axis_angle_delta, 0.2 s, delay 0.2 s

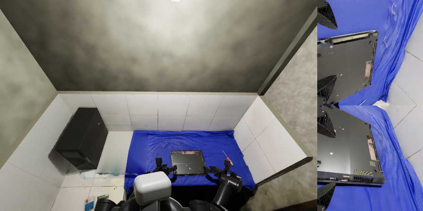R 422 -478 71, 60 55 -58, 24 -82 -53, 92. L 426 -160 93, 60 -56 -57, -25 -81 53, 92. Camera -45 -29 1367, 70 0 -72, 1 -100 1

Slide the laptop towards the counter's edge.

right position: 0.0 0.0 0.0; rotation: -0.92 0.35 -0.17 0.1
left position: -0.2 -3.6 -2.5; rotation: 0.63 0.08 -0.77 0.9
